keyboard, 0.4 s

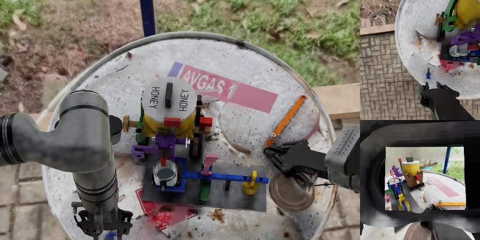R 194 829 412, -69 51 50, 61 4 79, 9. L -127 765 223, -6 99 -10, 100 6 0, 34. Camera 846, 0 86 51, 100 0 0

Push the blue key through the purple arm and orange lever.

R> r23 s2 i2 q2 l2 x9
